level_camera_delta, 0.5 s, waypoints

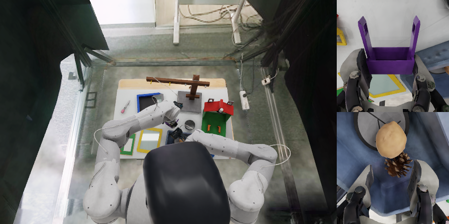R 105 1204 279, -12 98 13, 71 0 70, 53. L -1 1184 416, 2 100 3, 82 0 -57, 65. Camera 1239, -1 92 39, 100 1 0

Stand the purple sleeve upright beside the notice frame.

R496413504502495506499 L498462508507524479459
